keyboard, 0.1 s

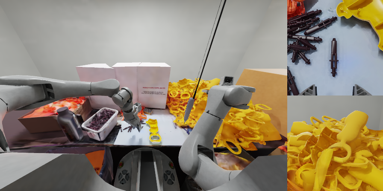R 518 265 557, 45 34 82, 88 0 -48, 119. L -51 513 434, 15 96 23, 85 0 -53, 44. Base. Camera 573, 0 46 89, 100 0 0

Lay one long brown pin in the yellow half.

L> d1 f1 w3 x1
